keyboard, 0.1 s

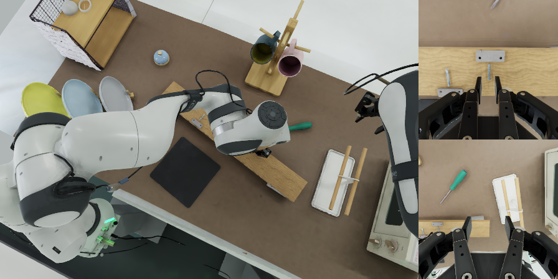R 438 657 211, 1 100 -5, 79 -4 -61, 55. L 144 879 194, 0 100 -1, 78 0 -62, 23. Camera 979, 0 97 25, 100 0 0

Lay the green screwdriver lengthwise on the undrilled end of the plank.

R> a5 f12 w6 e2 L> a10 r9 s1 z40
